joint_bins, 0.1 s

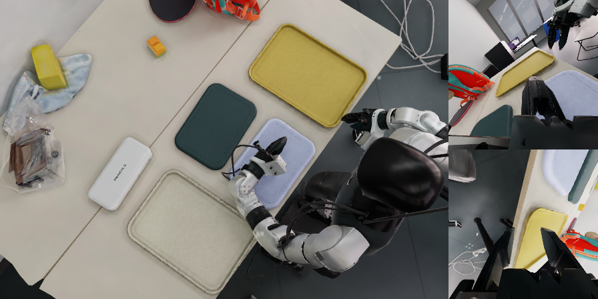R joints 51 -24 -30 -43 -47 -32 38, 110 -213 40, 61 20 -77, 74 21 64, 44. L joints -39 19 -31 36 -15 -48 -65, 234 -49 85, -14 -99 -6, -84 16 -52, 0. Camera 193 290 1217, 14 -19 -97, -82 -57 0

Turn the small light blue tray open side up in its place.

132 125 126 128 138 124 127 139 124 128 127 129 123 145 125 0
